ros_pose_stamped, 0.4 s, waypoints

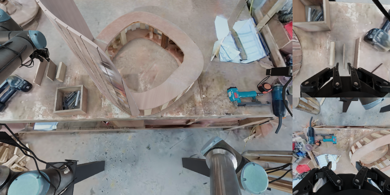R 372 -509 433, 49 -1 -87, 1 100 -1, 88. L 680 603 125, 2 0 -100, -3 100 0, 35. Camera 115 -3 873, 36 -3 -93, -4 -100 2
right_pose: {position: {x: 0.3725, y: -0.5089, z: 0.4332}, orientation: {x: 0.002, y: 0.967, z: -0.006, w: 0.255}}
right_gripper: {position: 0.0876}
left_pose: {position: {x: 0.6798, y: 0.6031, z: 0.1249}, orientation: {x: -0.016, y: 1.000, z: -0.002, w: 0.008}}
left_gripper: {position: 0.0350}

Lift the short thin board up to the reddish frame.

left_pose: {position: {x: 0.6887, y: 0.6059, z: 0.1148}, orientation: {x: -0.016, y: 1.000, z: -0.001, w: 0.000}}
left_gripper: {position: 0.0351}
